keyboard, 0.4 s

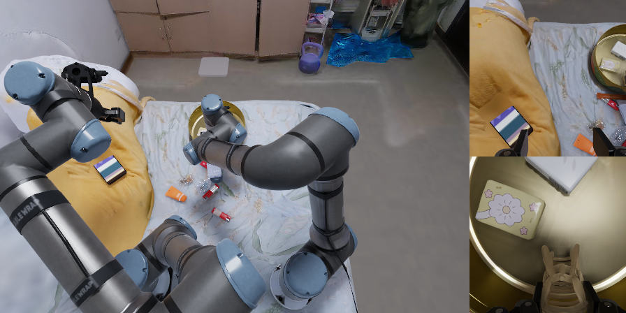R -72 957 710, 2 98 19, 100 -4 8, 42. L -367 581 508, -3 88 48, 100 1 3, 65. Camera 1048, 0 83 55, 100 0 0

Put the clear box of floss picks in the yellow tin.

R> a1 r12 w1 z16
